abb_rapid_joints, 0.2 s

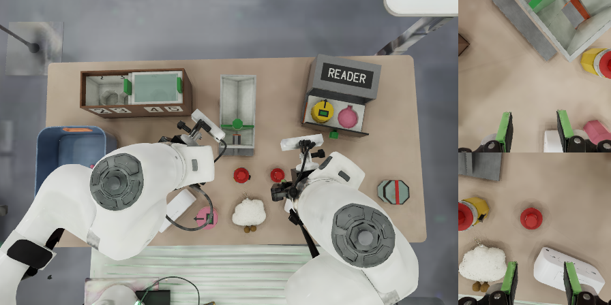R joints 17 -15 15 -129 -1 121 26, 431 -151 198, 14 -1 -99, 13 -99 3, 44. L joints -40 -3 9 -119 -2 129 12, 500 96 179, 15 -15 -98, -65 -76 1, 44. Camera 457 -1 845, 8 1 -100, -2 -100 -1
T_ROB_R: MoveAbsJ [16.9,-14.7,15.4,-128.8,-0.8,121.1,25.6], vmax, fine, tool0;
T_ROB_R: g_MoveTo 43.7;
T_ROB_L: MoveAbsJ [-40.4,-2.8,9.4,-119.4,-2.1,128.9,12.2], vmax, fine, tool0;
T_ROB_L: g_MoveTo 43.6;

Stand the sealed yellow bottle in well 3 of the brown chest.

T_ROB_R: MoveAbsJ [16.9,-20.6,9.2,-130.9,2.1,116.4,8.1], vmax, fine, tool0;
T_ROB_R: g_MoveTo 43.9;
T_ROB_L: MoveAbsJ [-42.9,-1.2,6.7,-118.2,-3.7,129.7,16.9], vmax, fine, tool0;
T_ROB_L: g_MoveTo 44.0;
